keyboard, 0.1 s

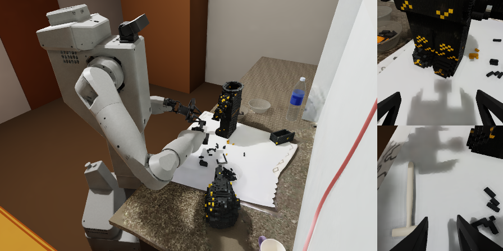R 78 894 1152, 16 71 69, 97 1 -24, 35. L 76 843 1334, 92 38 -6, -7 2 -100, 89. Camera 964, 0 56 83, 100 0 0

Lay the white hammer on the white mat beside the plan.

R> a9 f1 w3 q1 z3
